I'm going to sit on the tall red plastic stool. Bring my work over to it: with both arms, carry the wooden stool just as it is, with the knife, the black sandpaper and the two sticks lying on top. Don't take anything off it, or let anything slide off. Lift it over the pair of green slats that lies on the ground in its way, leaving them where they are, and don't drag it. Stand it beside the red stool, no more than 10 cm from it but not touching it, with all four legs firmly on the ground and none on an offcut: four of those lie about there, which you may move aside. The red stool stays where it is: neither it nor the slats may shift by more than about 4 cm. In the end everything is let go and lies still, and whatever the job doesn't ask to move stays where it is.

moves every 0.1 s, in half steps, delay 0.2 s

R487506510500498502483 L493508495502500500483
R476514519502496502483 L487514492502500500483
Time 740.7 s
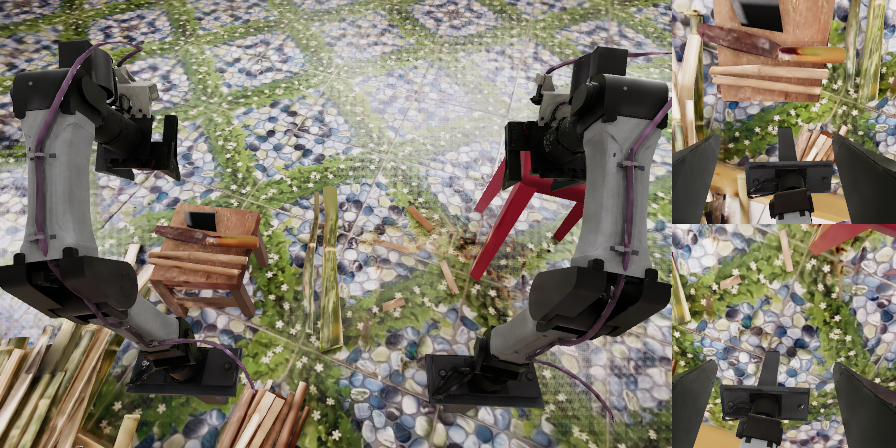C555 R587634366501589545600501497087 L412633374505588546600497495087

R451530539505490503490 L471526480506500499490
R428542550507488507500 L462528471512502500500
R403556560510482511500 L454540458518506500500
R390566564512480514500 L452550456520510497500
R379572557512474516500 L453562454522512497500
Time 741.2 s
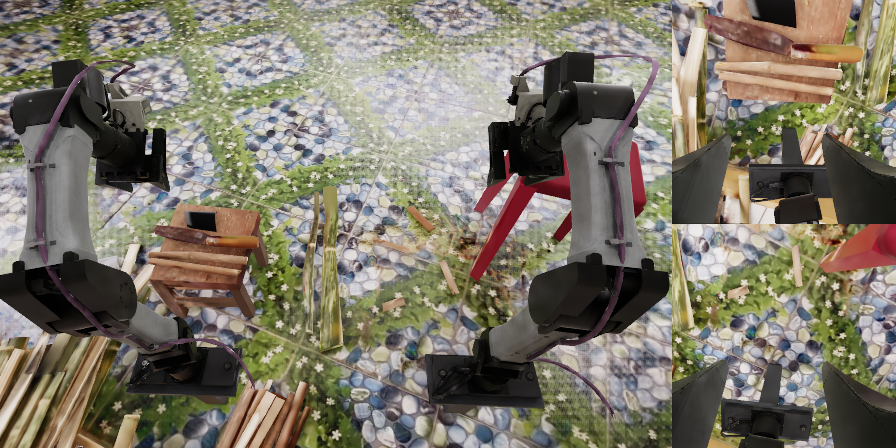C555 R579640375496588548600502506071 L406640371502588547600498498070

R372576550513470520500 L458566459524516497500
R369582544513464522500 L462570461526518496500
R366588539513460524500 L465568464528520496500
R365594531513456524500 L469570468530520498500
R364600523511452525500 L474570473532522500500
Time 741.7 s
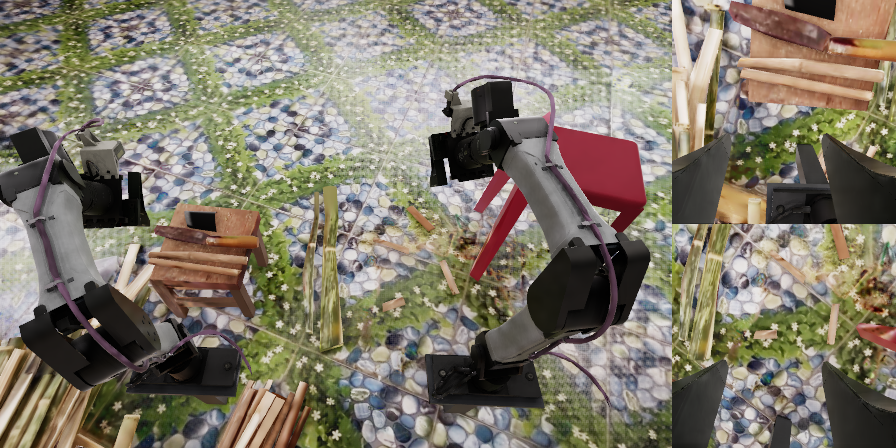C555 R555656390477578558596507529071 L392657361502582557600497501070

R363604515513448522500 L479572477534522499500
R362604511513446522500 L479572481536522499500
R363608503513444520500 L481574482538522501500
R365608498515442520500 L484574486539522503500
R366608492515442520500 L488578489538520501500
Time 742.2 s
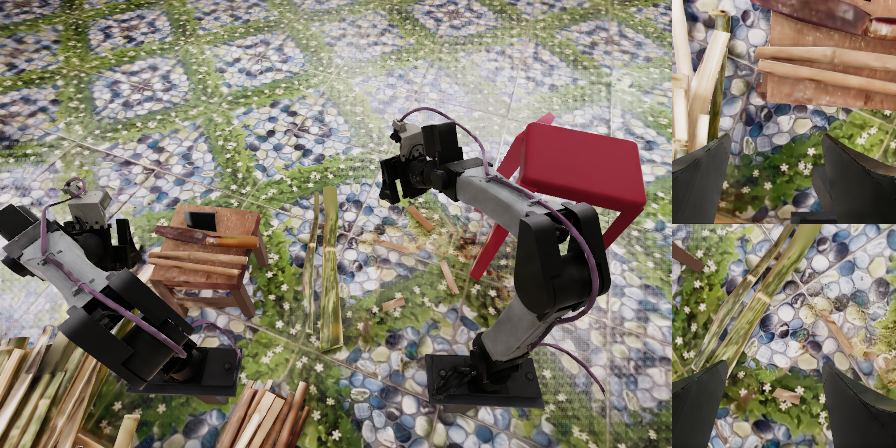C555 R528677399448563558581513557071 L383676352505573569600495498070

R365610488515442518500 L489580491538520501500
R366610482515444518500 L491580493541518502500
R366608480517444518500 L493580495541516504500
R366602480516448516500 L498578498539514505500
R361590489519450518500 L498578500539514505500
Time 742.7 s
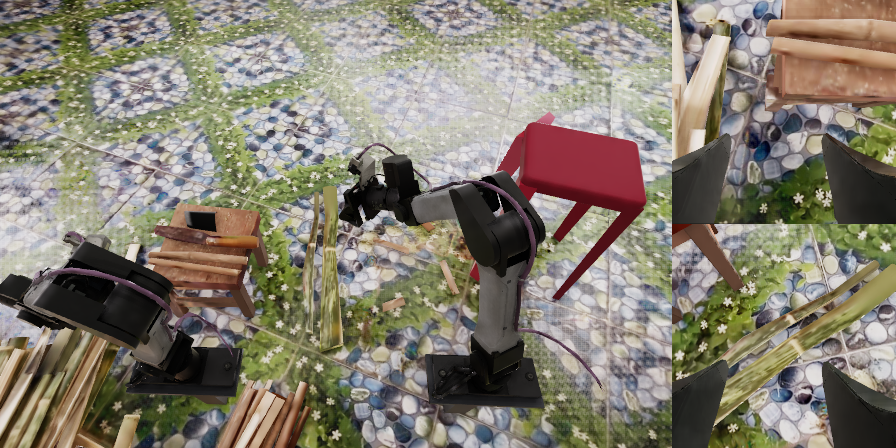C555 R501700402423547544555512583071 L378698347509559580600494493070

R356576496521452519500 L500580502537512505500
R354574498521456519500 L501580504535510507500
R364568495518462516500 L503572510534508509500
R372562493516466514500 L504566512529506508500
R384544496514476512500 L504554516527504506500
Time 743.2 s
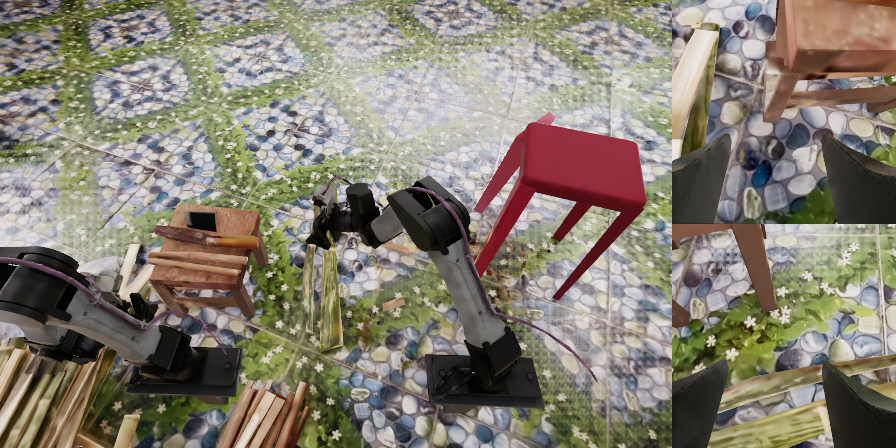C555 R475724401409535524528506596071 L377720344515546588599493487070

R395532500512482511500 L500546518523502507500
R409520502507488507500 L493532523521500509500
R420516505505494505500 L493524525517498506500
R436510507 L502512526514498498500
R450508507 L514504526511500488500
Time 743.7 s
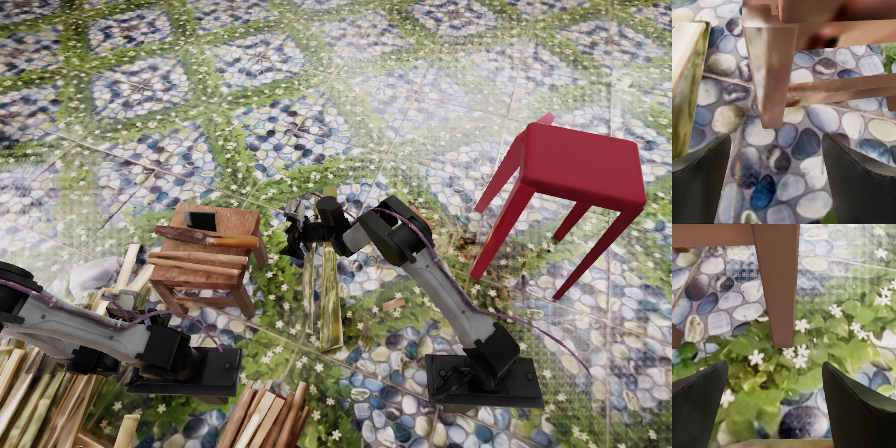C555 R454735400405529514515501599071 L378734346514538591599501485070

R469502506 L519494522510500484500
R479498507 L518490516510500486500
R485496506 L516488512509500489500
R486496504 L514488510509500493500
R488498502 L512488511509500495500
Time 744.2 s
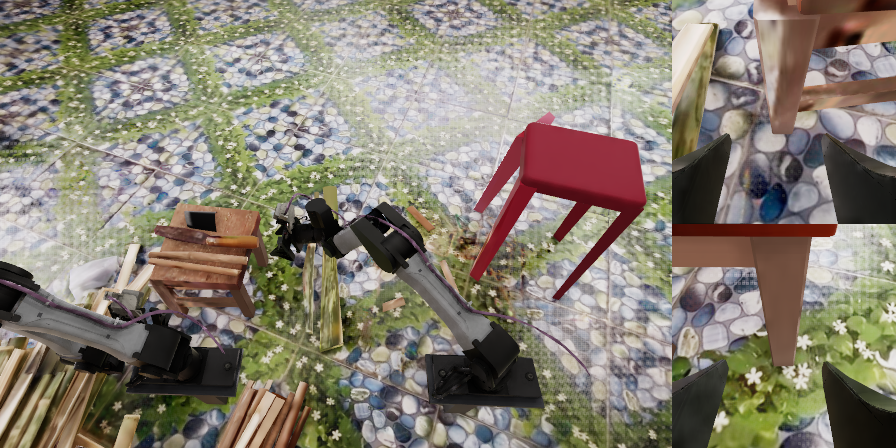C555 R448737400405528513513500599071 L377737348513537592599502485070

R488498502 L512488511509500495500
R488498502 L514488510509502493500
R488498502 L514488510509502493500
R488498502 L512486511509502495500
R488498502 L510488511509502495500
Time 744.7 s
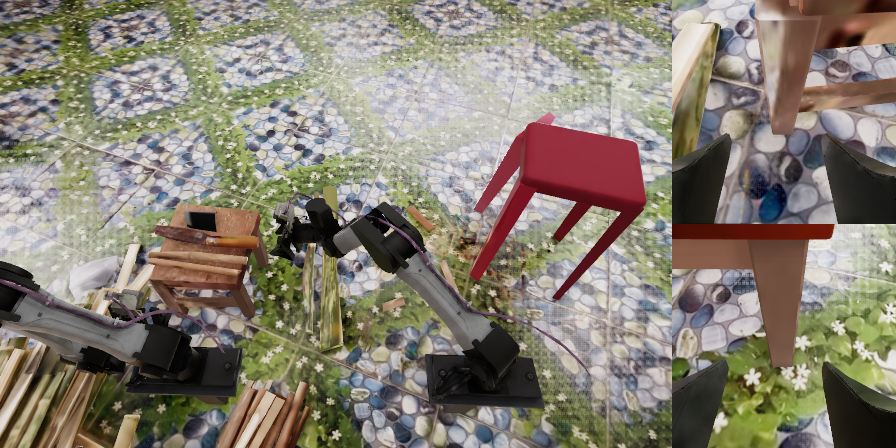C555 R448737401405528513514499599071 L377737348512537592599502486070

R490498499 L512488511509502495500
R492500497 L510488511509502495500
R496500499 L512488511509502495500
L510486511509502495500
L512488511509502495500
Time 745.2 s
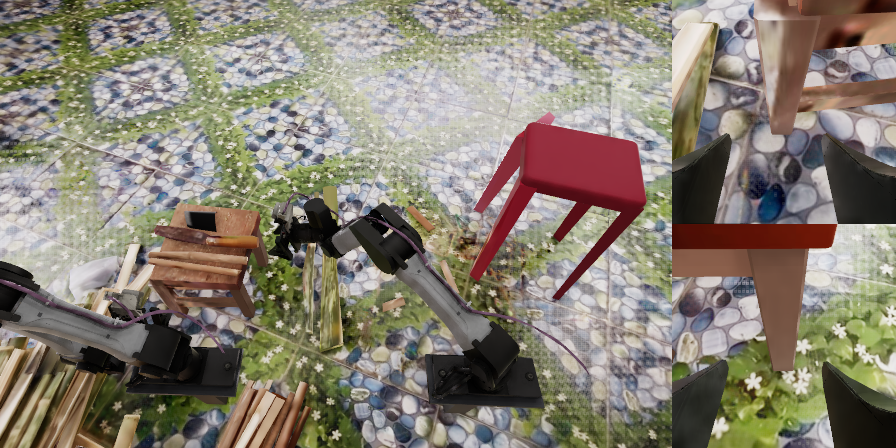C555 R447737401405527513514500599071 L377737348512537592599501486070

L510488511509502495500
L512488511509502495500
L512488511509502495500
L512488511509502495500
L512486511509502495500
L512488511509502495500
L509490509507502495500
L509490507505502495500
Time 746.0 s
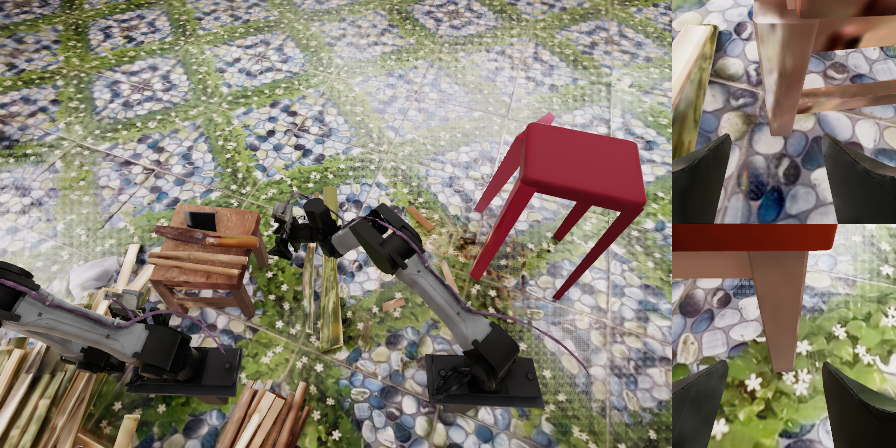C555 R447737401405527513514500599071 L377737348513536592599501486070

L507492507506502497500
L505492505506502497500
L505492505506502497500
L503492506506500499500
L499492506506500501500
L501492506506502499500
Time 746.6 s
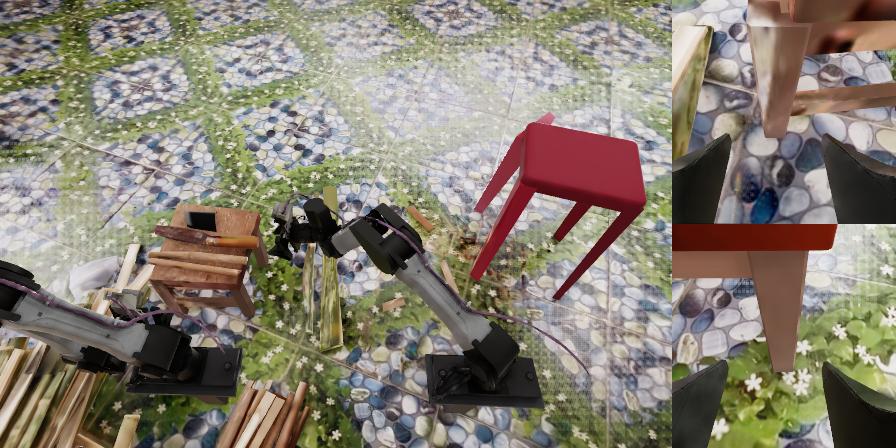C555 R447737401405527513514500599071 L378737348514536592599499486070

L505492505506502497500
L501492506506502501500
L499492506506502503500
L497492506506502503500
R484498504 L499494522506502503500
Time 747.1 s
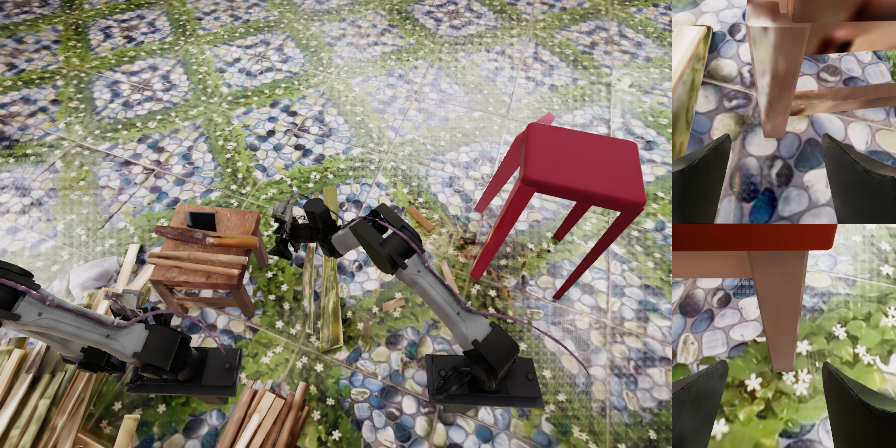C555 R447737401405527513514500599071 L379737348514536592599498486070

R471494508 L501498536506504503500
R459496510502500500492 L518502544505506491492
R457496510502500502492 L531506538501506480492
R463500509502500502495 L527506533499504480495
R477504507 L519504524500502482500
R483504506500502500493 L517506518498500486493
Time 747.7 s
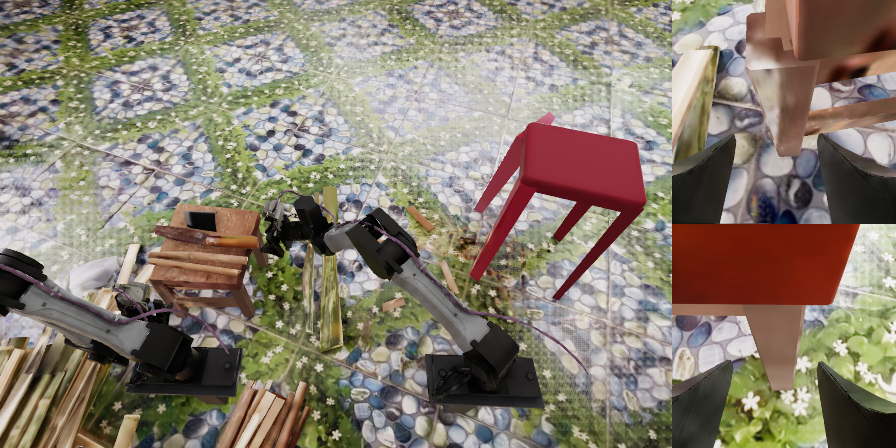C555 R439736402405527512513500599063 L378738356516534593598506480063

R485502506500502500493 L512506516498500488493
R483500506 L512506516497500490500
R483502506 L512508514497500490500
R488502504 L509506509497500492500
R490502503 L511508509497500492500
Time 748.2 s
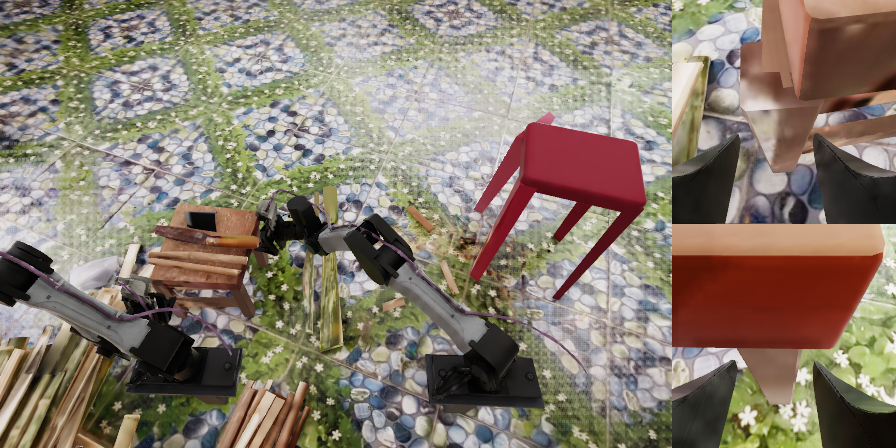C555 R435737403405528513513500599057 L379738360518533593598503479057

R488502504 L506506511
R490500503 L507506509
R496500503 L505504505
hold
hold
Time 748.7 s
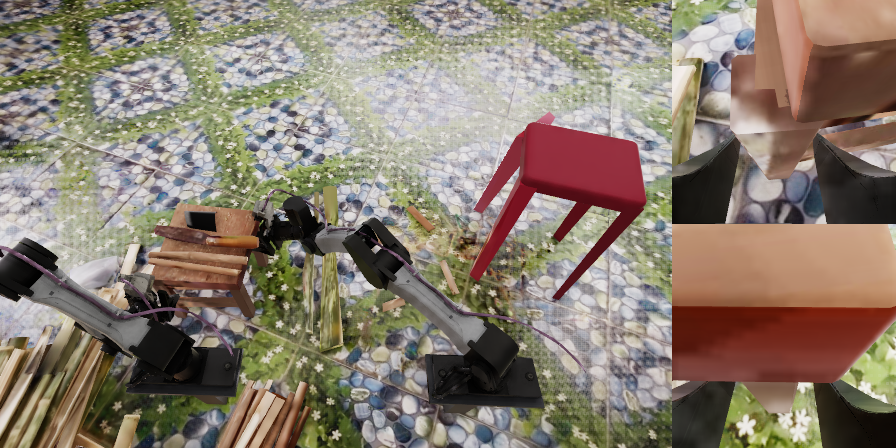C555 R433738403405527513513500599057 L380739362519533592598501479057

hold
R500500502500500500460 L500500502500502500460
R500500502500500500460 L500500502500502500460
R500500502500500500460 L500500500500502502461
R500500502500500500471 L500498502500500502470
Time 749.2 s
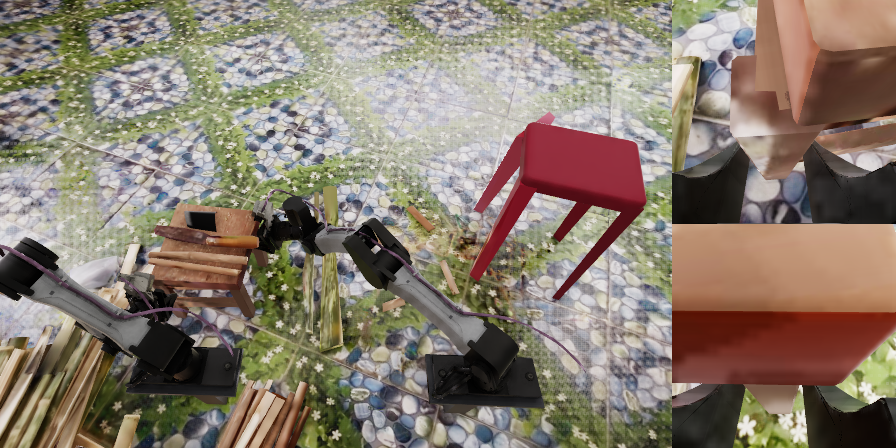C555 R433738403405528513514500599035 L380739362519534592598500479035

R500500502500500500471 L500498502500500502470
R500500502500500500471 L500500500500502500470
hold
hold
hold
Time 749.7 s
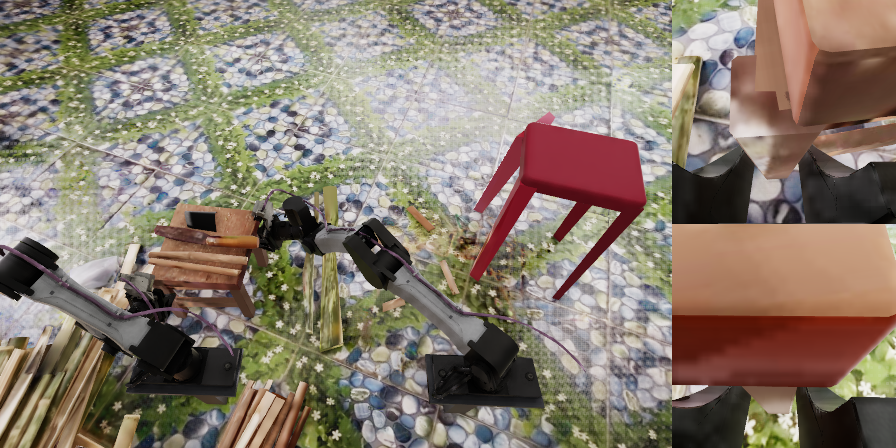C555 R433738403405528513514500599030 L380739362519534592598500480031

hold
R488466500505498505490 L505490505506504499490
R474432500510494511490 L509480507510506499490
R464396499512490516490 L517470510514508496490
R453360498517488522490 L524458511517512494490
R445324495522484527490 L528446512521516493490
R436286493527482533490 L534432515527518492490
R436274491527482533490 L533422518529518494490
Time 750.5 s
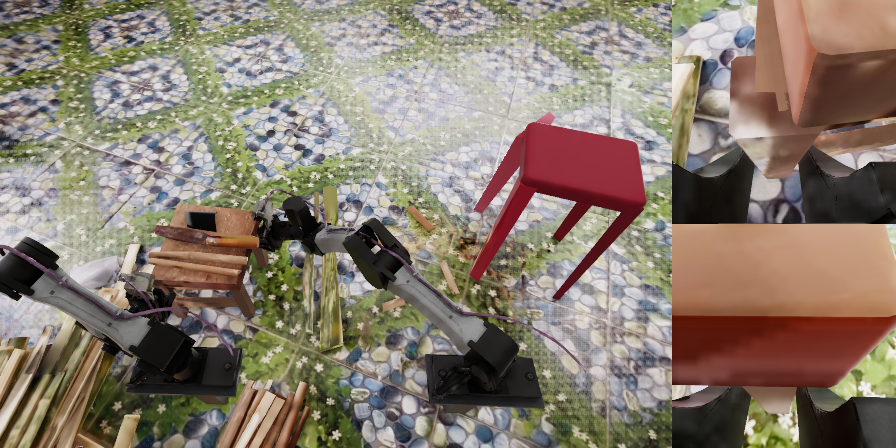C555 R433738403405528513514500599030 L380739362519534592598500480031

R436262491527482535490 L537418517529520492490
R436252489529484534490 L537410519531522492490
R436242491531484536490 L537404521533522491490
R438232488531486536490 L537400521535522493490
R437226484533488538490 L538396523535524493490
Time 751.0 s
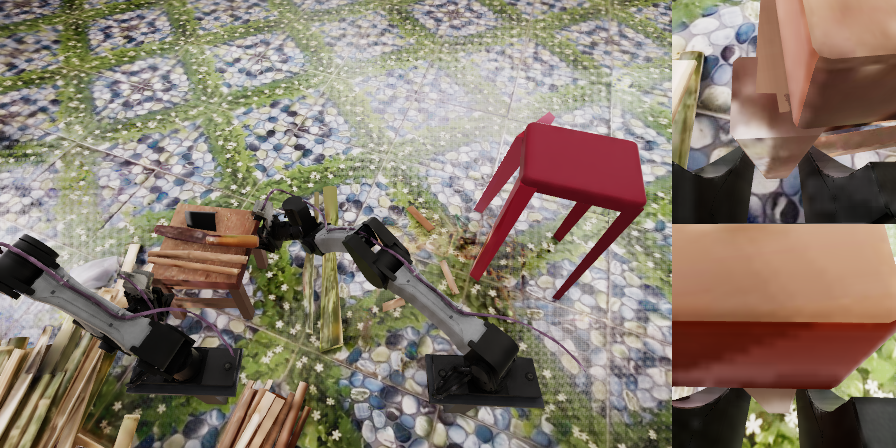C555 R433737402405529512514504599030 L380737361518537591598500481031

R439224480533488538490 L536394523535524493490
R438224476533488538490 L536394525537522493490
R438224474535488538490 L536398523537522493490
R437226470535488538490 L538402523535522491490
R437232470536488539490 L536404523535522491490
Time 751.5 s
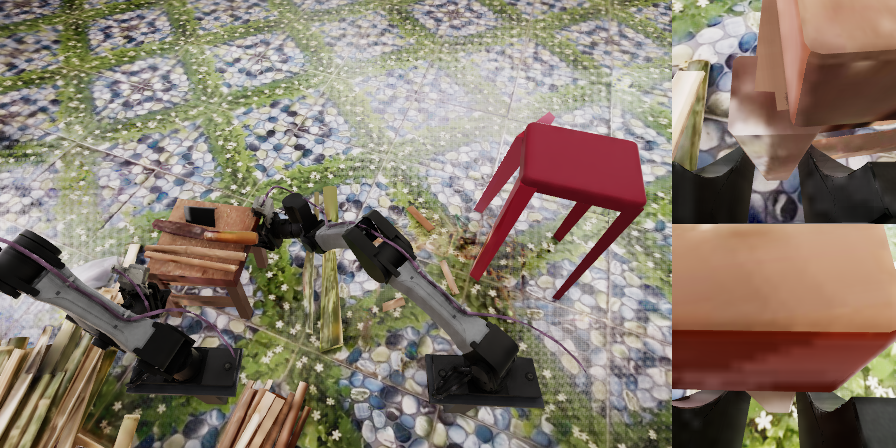C555 R434731401405529514516505599030 L380730361517537591598500481030

R438234472536488539490 L536408523535522491490
R438242474535488538490 L538418523535522489490
R438248474533486538490 L537422521533522489490
R434254477533486538490 L535428521533522489490
R432256477533484538490 L533430522533520489490
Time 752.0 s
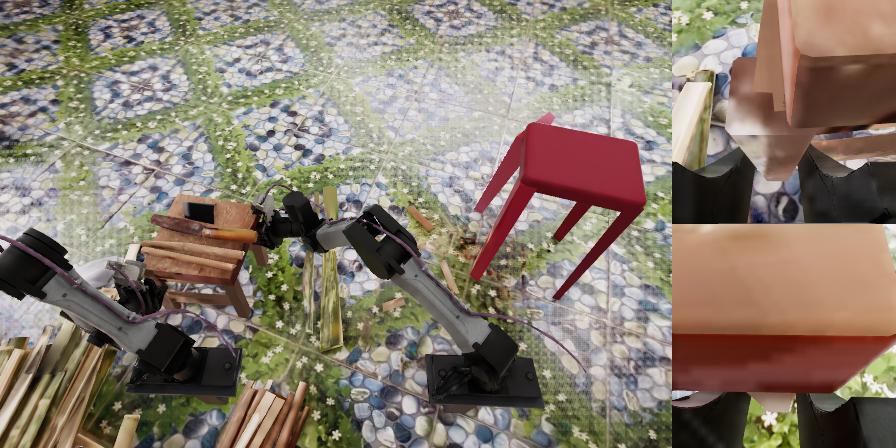C555 R436726399406529518520504598030 L381725361518536591598502480030

R433258479535484538490 L535432521533520489490
R433258479535484538490 L535432521533520489490
R433258479535484538490 L535434521533522489490
R433258479533484538490 L535434521533522489490
R433258479535484538490 L533432522533520489490
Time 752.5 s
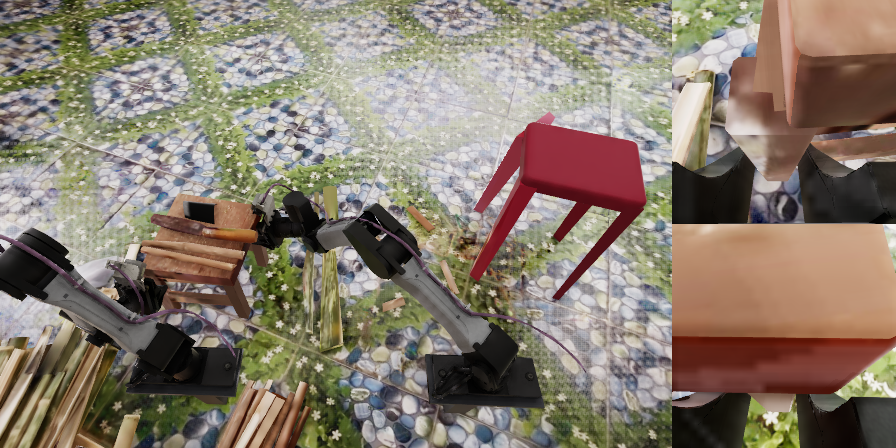C555 R436726399406529518520505598030 L381725361518537591598502480030

R431256479536484539490 L536432523535520489490
R431254479536484539490 L536432523535522489490
R433256479535484538490 L535434521533522487490
R433258479533484538490 L537436521532522485490
R431254479535484538490 L536434523533522487490
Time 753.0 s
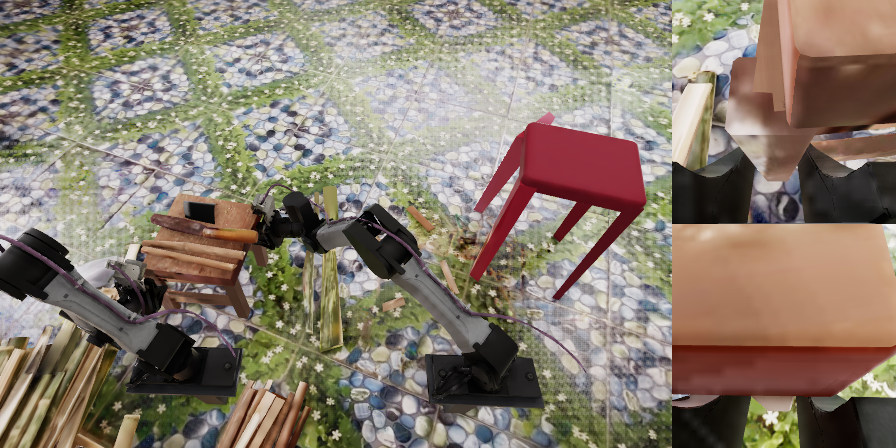C555 R436726399406529518520505598030 L381725361517537591598503480030

R431252481536484539490 L538432523535522487490
R431252481536484539490 L538432523535522487490
R442252488538488539490 L541430531535524487490
R453250496537490537490 L546426538535528487490
R477248509537496537490 L552422553533534487490
R498248518535502538490 L555420563531538490490
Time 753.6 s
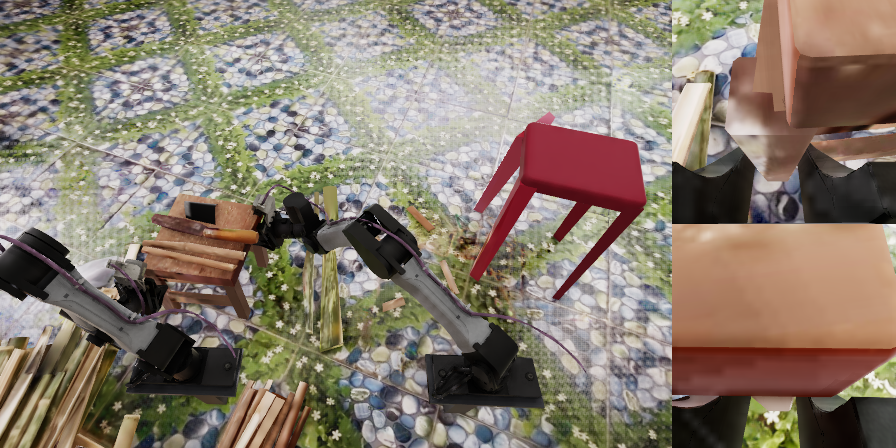C555 R437726399406529520522505597030 L381724362519536591598503479030

R526240531537508537490 L562406584533544493490
R546236538539514537490 L568396596534548495490
R564236540539516535490 L581386608534550497490
R574242540539518535490 L590382613534550497490
R586264541539518533490 L608406608527550494490
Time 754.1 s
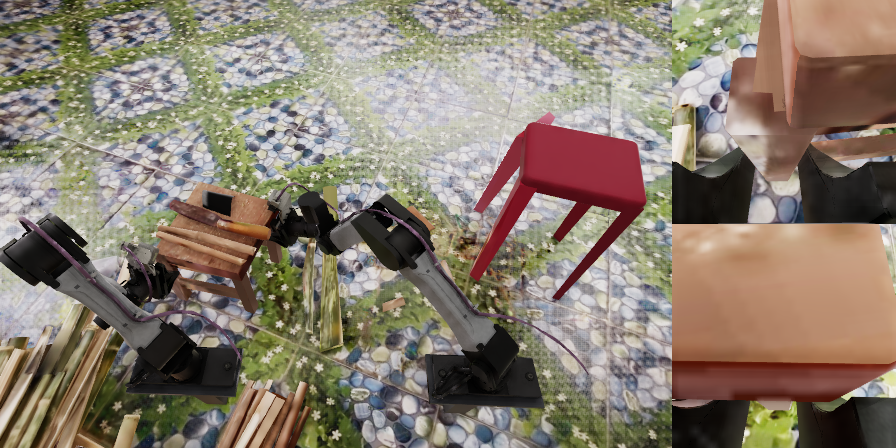C555 R451721402411530534536503593030 L390720374533535588593503464030

R590286538537516531490 L617426601523548493490
R593304532536512529490 L627444589519544491490
R595316529536510527490 L634458580515540490490
R596326525538506525490 L639460570513536490490
R594328523539502523490 L641456567515534490490
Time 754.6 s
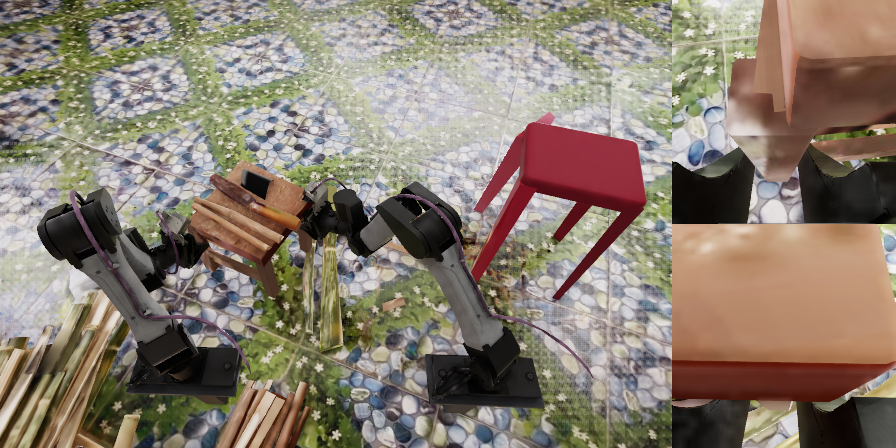C555 R474716405419529550553501585030 L409716390549533581585504447030

R594326523543498520490 L642448563517530490490
R594330521547496520490 L644442561519528489490
R593334517549494517490 L647436554521526491490
R595342513548492514490 L650434548521524489490
R594348505546490512490 L653434538520522487490
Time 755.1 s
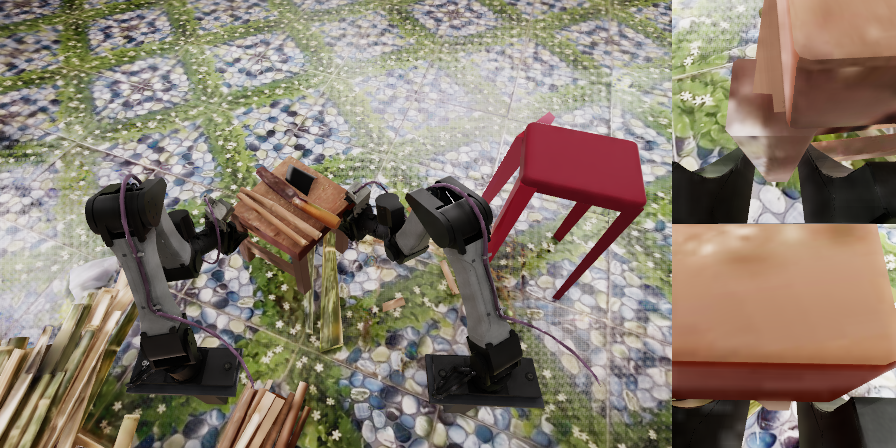C555 R502717406426531560564502577030 L435717399560533573577502436030

R595356501546488510490 L654430533520520487490
R594362495545486508490 L655426527520518485490
R593368489545484508490 L659424523522516485490
R592374479545484506490 L659422512522516483490
R591382473545484504490 L658422506520516481490
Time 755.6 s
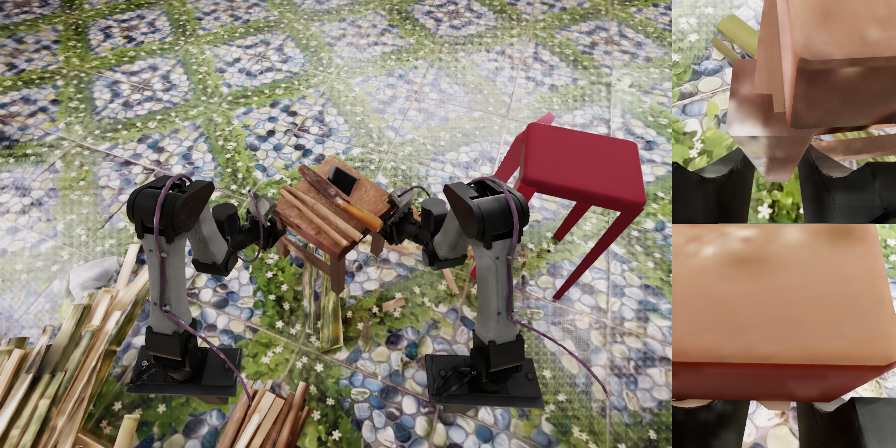C555 R529716402431531565569502572030 L462717400565534568572501430030

R588388464543484502490 L657420499520514481490
R587394456541482502490 L659418494517514479490
R583402446539482503490 L660418488517514479490
R578408439537482503490 L661416484517516477490
R569432430531482506490 L657426480515516476490
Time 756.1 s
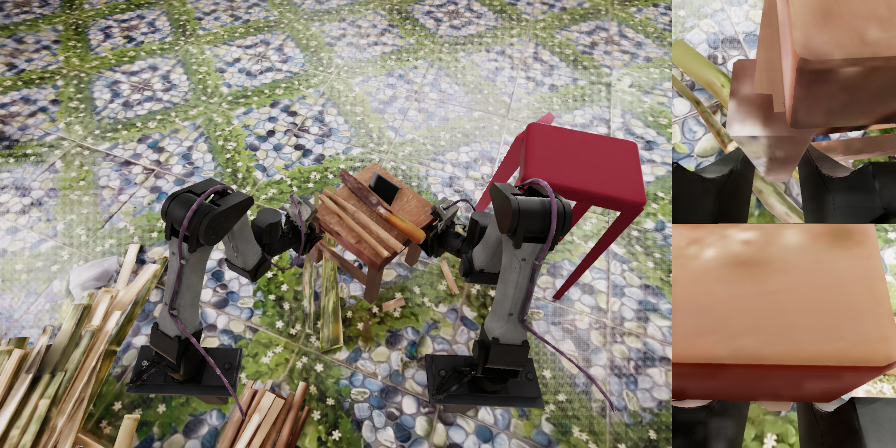C555 R554716392436531570574502567030 L487717394570533563567501426030

R560454421527484508490 L653436479515516476490
R545470419526484511490 L647448480515518476490
R533486415522484515490 L641454481515518476490
R519488421523484517490 L631456484515520478490
R510480428525484519490 L627450486515520478490
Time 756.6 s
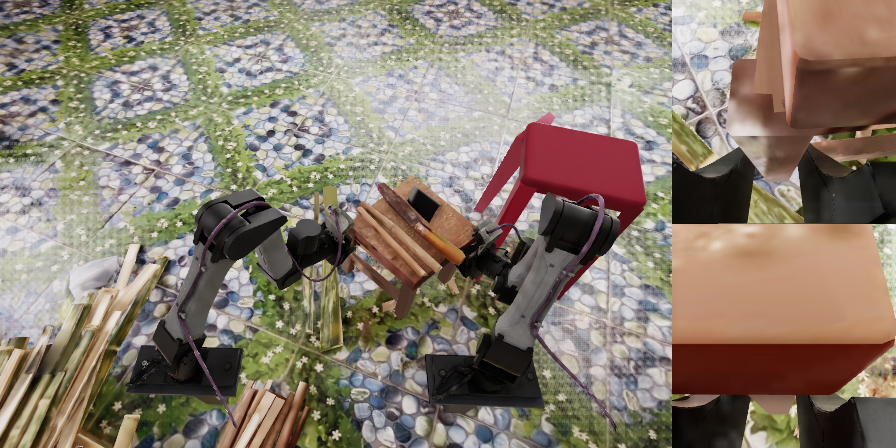C555 R578719377444529578582501558030 L512722386576533556559500419030

R503462445531482518490 L621434496519520475490
R498450458535482517490 L617424500521520475490
R492438471539480517490 L608414505521520475490
R487432480541480517490 L602406508521520475490
R478426489543480516490 L590402510523518475490
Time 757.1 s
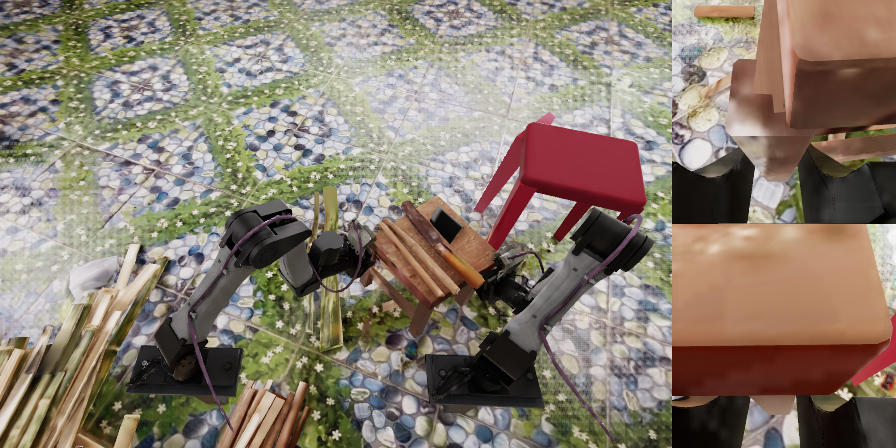C555 R588727367452532582586503550031 L523729381580535549552498415030

R471422496545478516490 L585398513523516475490
R464422499543476516490 L574398512521514475490
R459424498541476517490 L570400509521514475490
R458424500539474517490 L568400509521514475490
R457424498539474517490 L568400509521514475490
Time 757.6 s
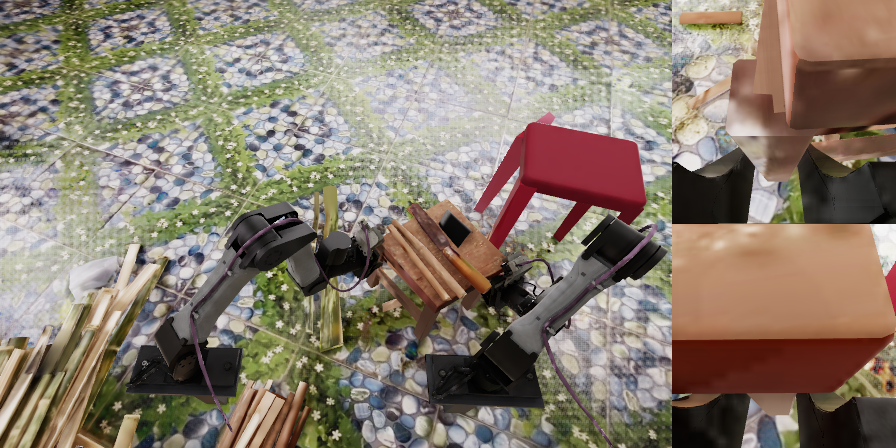C555 R592728364454530584588502547031 L527730381582534546550499413030

R458422500539474517490 L568398509521512475490
R458418502541476517490 L568396511521512475490
R458416504541476517490 L566394513521512475490
R456418504541476519490 L566394513521512475490
R456418502539476519490 L566396511521512475490
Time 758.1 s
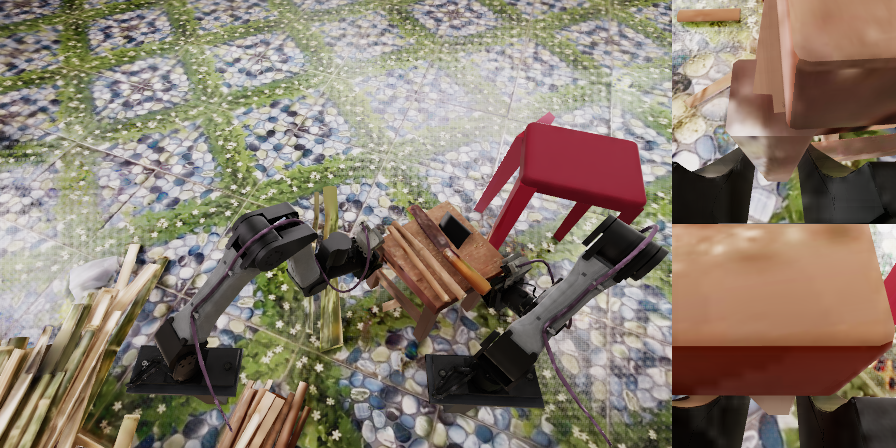C555 R592728364454531583588502548030 L527731380582535546549498413030

R456420500537476519490 L566396511521512475490
R456422500537476519490 L564398507519512475490
R456422500537476519490 L564398509519512475490
R456422500537476519490 L564398509519512475490
R454422500537476519490 L564398509519512473490
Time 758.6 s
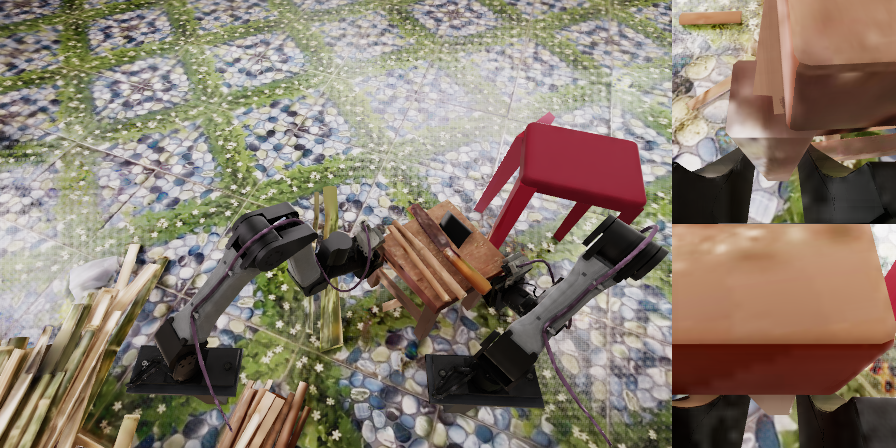C555 R592728364454530584588501548030 L527730381582534546549499413030

R460428505538476515490 L566390513520512469490
R465436511538476511490 L569384517524510466490
R461448511536474511490 L567396517524508466490
R459456514536472511490 L565406517524508466490
R459462512534472511490 L565410519524508466490
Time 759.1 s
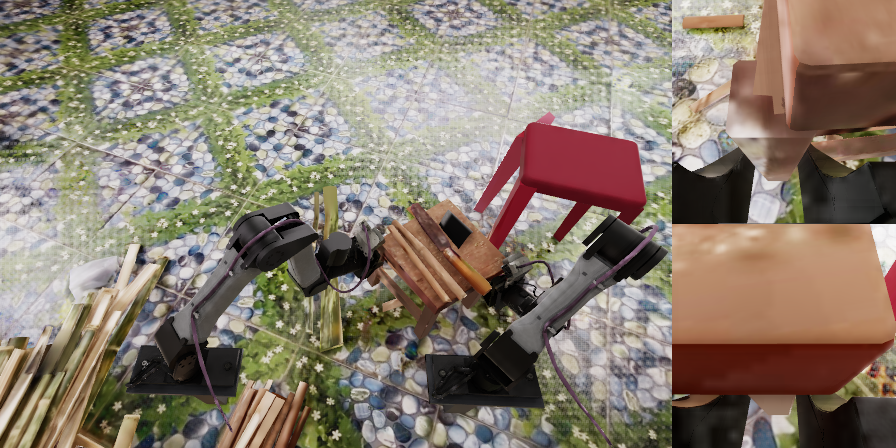C555 R592728365454528584588499548030 L527731381582532547550501413030

R459462508534474511490 L567410519524510466490
R460456505534476511490 L569404519522510467490
R460454503530476514490 L569400517520512467490
R462456503528476514490 L567406515518510469490
R464456503526478513490 L565412515516510472490
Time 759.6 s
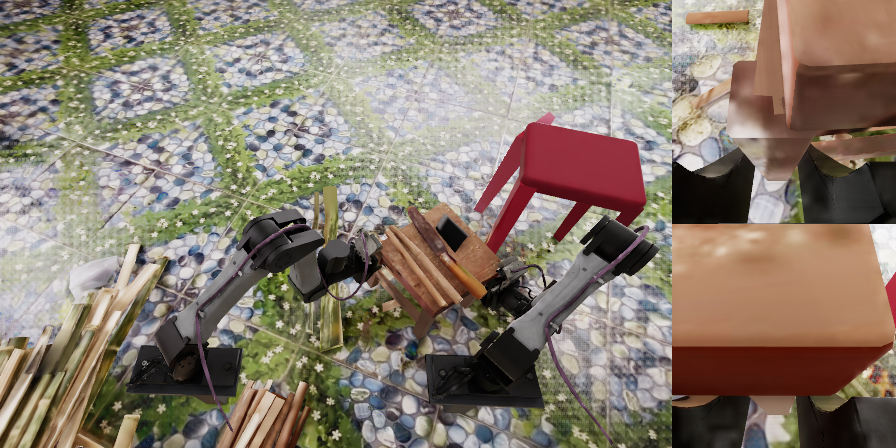C555 R592733366453527584587497550030 L527736382581530549551503414030

R468462500524480511490 L558424512515510474490
R472462500521482509490 L554436511511510478490
R478466501517486508490 L545450508510508483490
R482474498515490506490 L537466503506508487490
R480472499515490504490 L537464503506508487490
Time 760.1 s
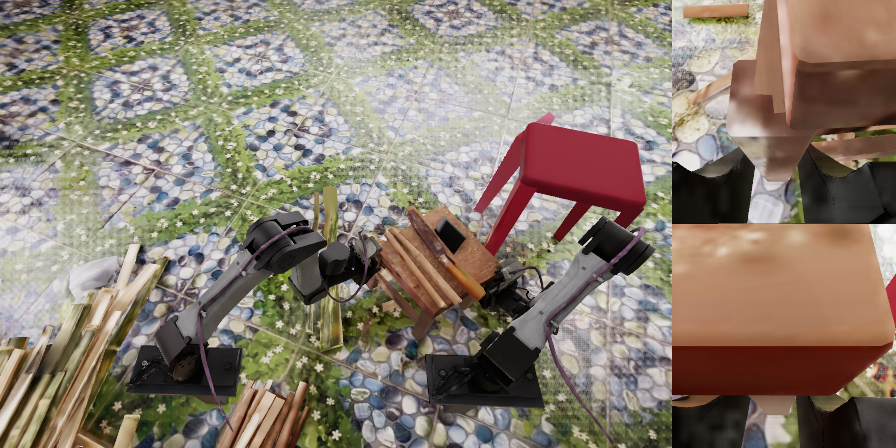C555 R592736367452527584587498550030 L527738382581531550551502414030

R479470497515488504490 L536462501508508487490
R477468497515488504490 L535462501508508487490
R479468497517488504490 L535462501508508487490
R479466497516488502490 L535462501509508489490
R477466495517488504490 L535462501509508489490
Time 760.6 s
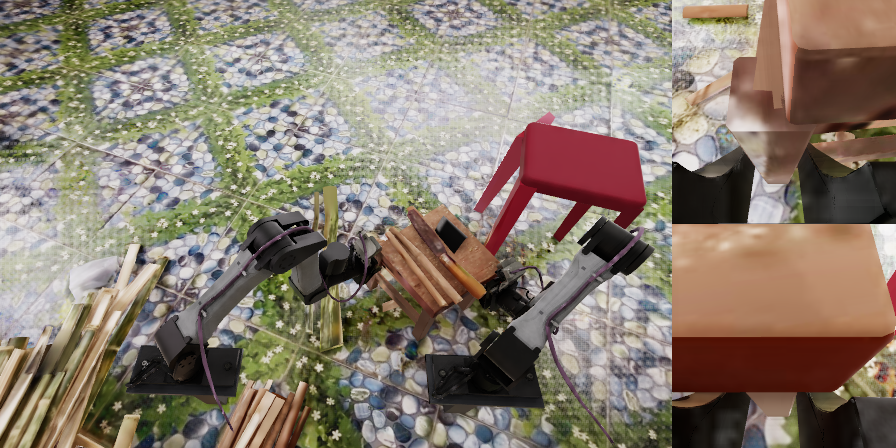C555 R592737367452527584587499550030 L527739382581530550552502414030

R477466495516488502490 L535462501509508489490
R477466495517488504490 L535462501509508489490
R489476493510494501490 L503488506501500496490
R499484490504500499490 L469514510497494505490
R499486490 L477506509498496502490
R495484493 L489498506
R497484494504498497533 L489500506500498502533
R495486493504500497532 L489498508500498500533
R497484494506500497528 L489498508500498500528
R499484496506500497500 L493494511
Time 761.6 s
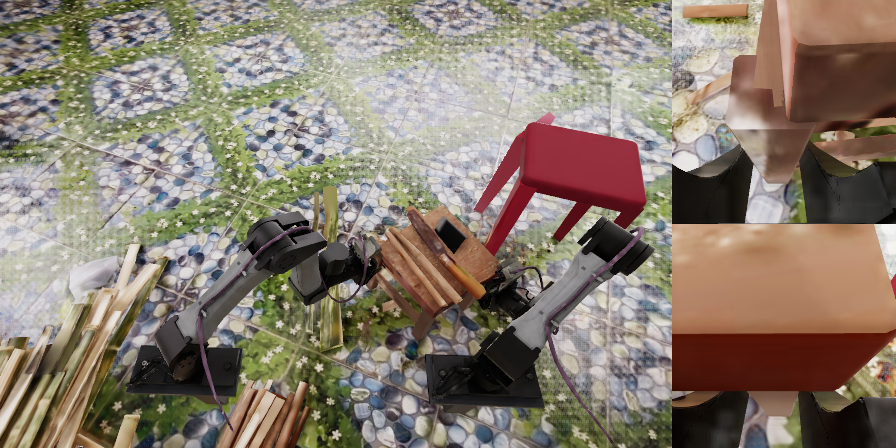C555 R592737367452527583587500550047 L526739382581530549552501414047

R495486493 L493494511
R495486491 L493494511
R493486491 L493494511
R505478491506500497500 L493476509504498497500
R515470492509500493500 L493460507505498495500
R527462488513500488500 L488454504505498493500
R535454487518498483500 L489440506507498491500
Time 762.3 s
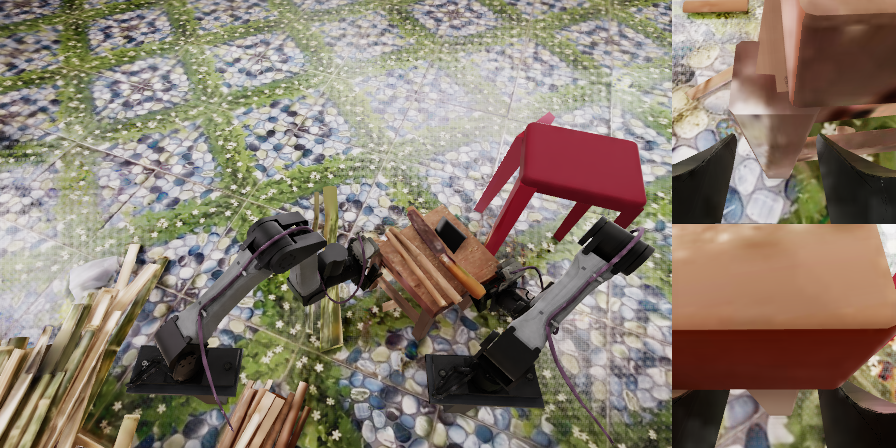C555 R592737366452527583587501550062 L525740381581532549552501414062

R534456483520496481500 L484442504507500495500
R534456485521496479500 L480450503504500497500
R534458485523496475500 L480456499502500502500
R534460485521496475500 L480458499503500504500
R532464485519496475500 L483460496503500504500
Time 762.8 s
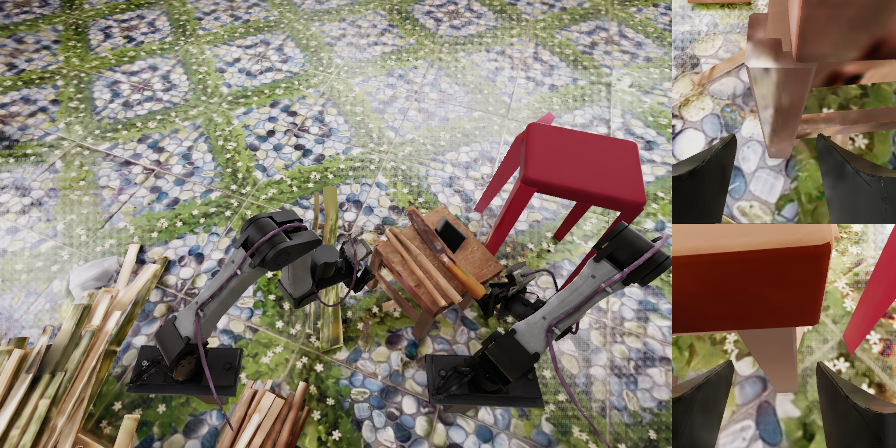C555 R596735361453530583588506548062 L519737378580533549552501415062

R533468489519496475500 L486464498505500503500
R529474492517496477500 L490470499504502501500
R524478495515496480500 L496474501
R520480499515498480500 L501472506
R516482502514500482500 L505470509506500497500
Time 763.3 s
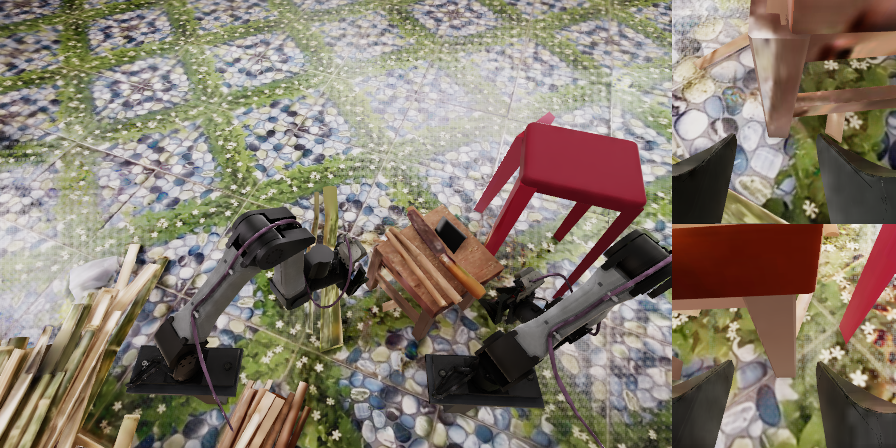C555 R598733356452531582587504549062 L515736375579537548552500415062

R510482503510500486500 L508468513508500497500
R508482501509502491500 L508468513508500497500
R508482501509502493500 L508468513508500497500
R506480501509502493500 L508468513508500497500
R506480501509502493500 L508468513508500497500
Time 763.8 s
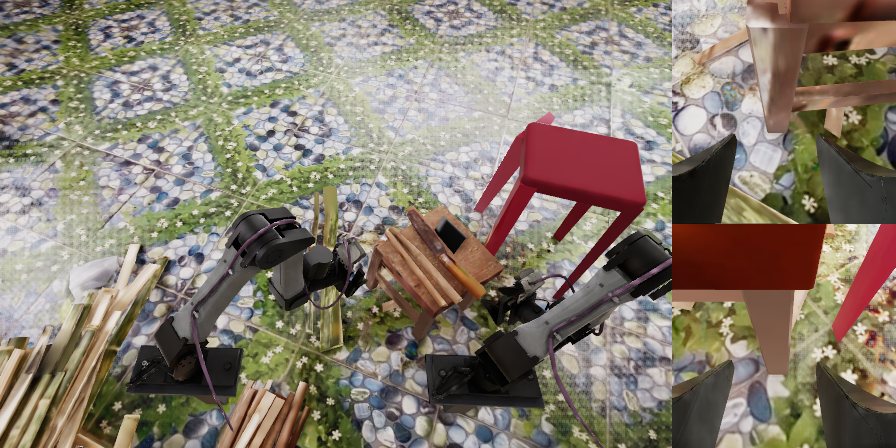C555 R599733356452531582586499551062 L514736374579538548552500414062

R506480501509502493500 L508468513508500497500
R506480501507502493500 L508474511506500497500
R506480501507502495500 L501488506
R506480501507502495500
R506480501509502493500
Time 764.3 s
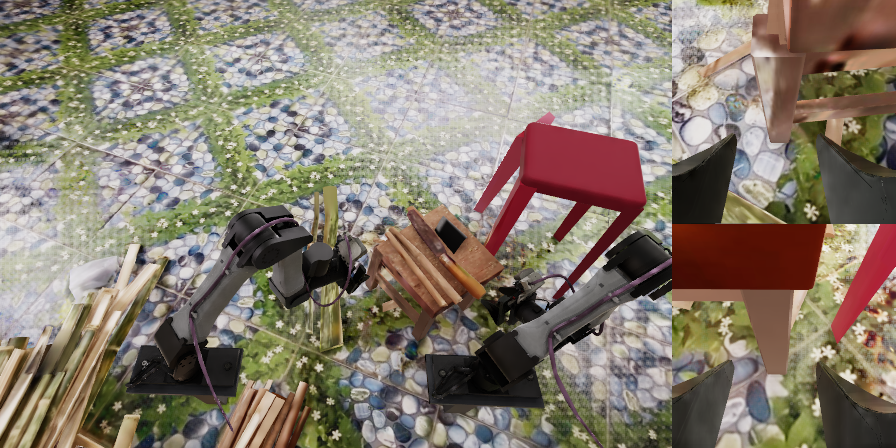C555 R599733356452531582586499551062 L515732376580535549551502414062

R508480501509502493500
R506480501509502493500
R508480501509502493500
R506480501507502495500
R506480501509502493500
R508480501507502495500
R506480501507502495500
R508480501509502493500
R508480503509502493500
R508480503509502493500
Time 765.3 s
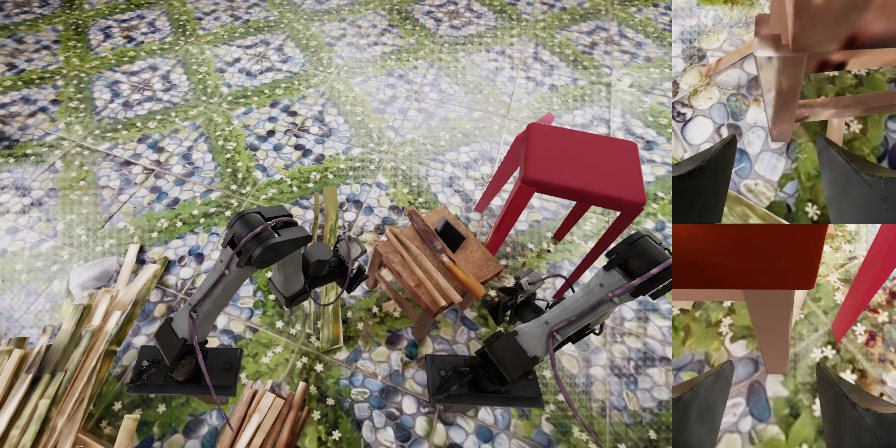C555 R599733356452531582586499551062 L515732376580536549552502414062

R508480501509502493500
R508480501507502495500
R508480501509502493500
R508480503509502493500
R508482503509504493500
R508480503507504493500
R502480498506502497500
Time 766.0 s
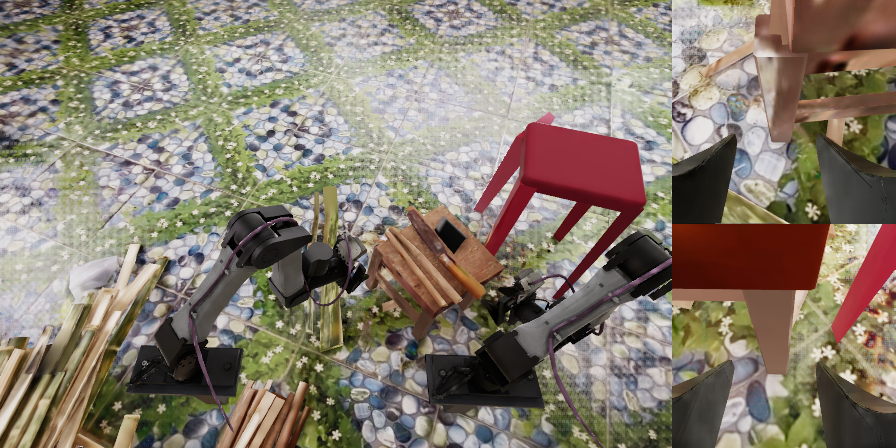C555 R600733356452531582586498551062 L515732376580535549552502414062

R497480496
R500480498506502497500
R504480499507502495500
R504480499507502495500
R506480501507502495500
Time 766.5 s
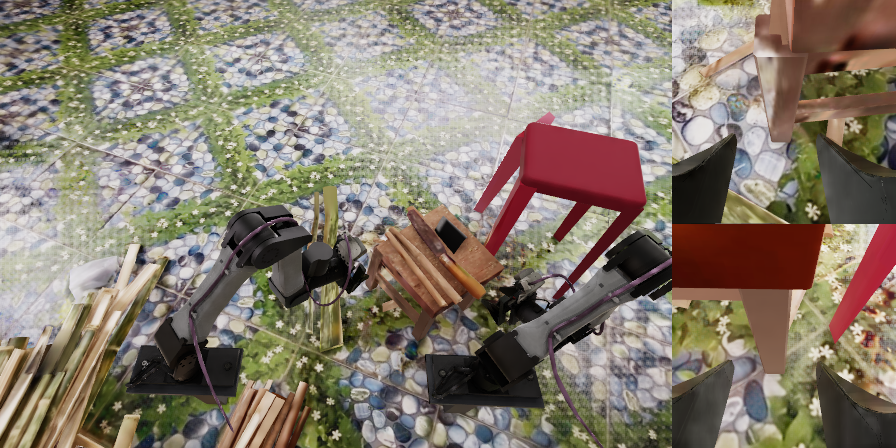C555 R600733356452531582586498551062 L515732376580535549552502414062

R504480501507502495500
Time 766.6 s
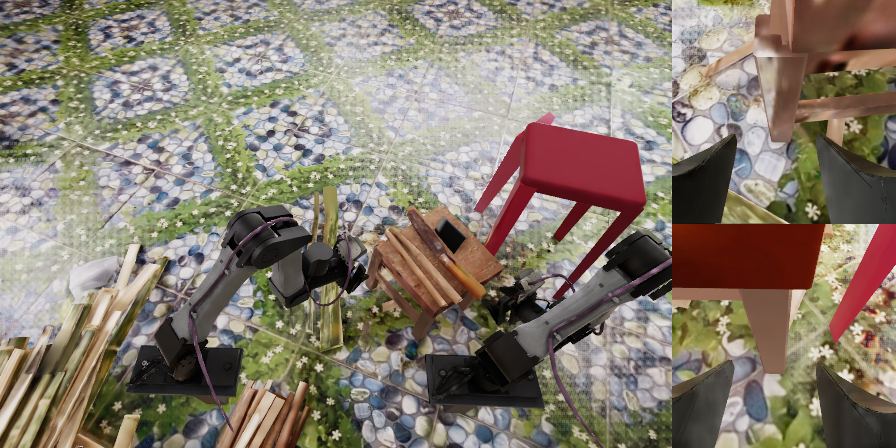C555 R600733356452531582586498551062 L515732376580535549552502414062

done
